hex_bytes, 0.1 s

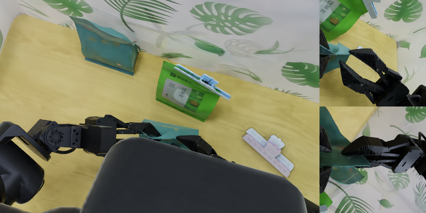R 42 900 105, -76 1 65, 45 -71 54, 23. L -8 896 116, 83 56 5, -6 18 -98, 3. Camera 1078, 0 98 20, 100 0 0

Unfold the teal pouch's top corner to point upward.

8018107F57ED8017FDBF7800800800800800800FFF
